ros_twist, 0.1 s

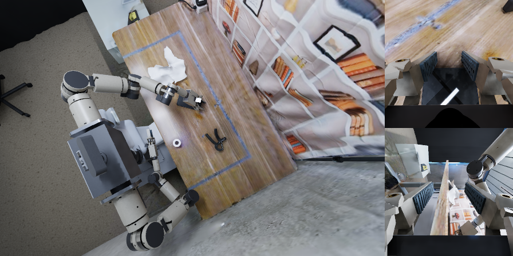R 197 94 7, 26 97 0, 1 0 100, 56. L 607 75 17, 44 -43 -79, -69 -73 0, 43. Camera 410 -151 1232, 5 10 -99, 88 -47 0

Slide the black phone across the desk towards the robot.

right_twist: {linear: {x: 0.000, y: 0.000, z: 0.000}, angular: {x: 0.00, y: 0.00, z: 0.00}}
right_gripper: {position: 0.055}
left_twist: {linear: {x: -0.042, y: 0.037, z: 0.022}, angular: {x: 0.00, y: 0.00, z: 0.00}}
left_gripper: {position: 0.041}
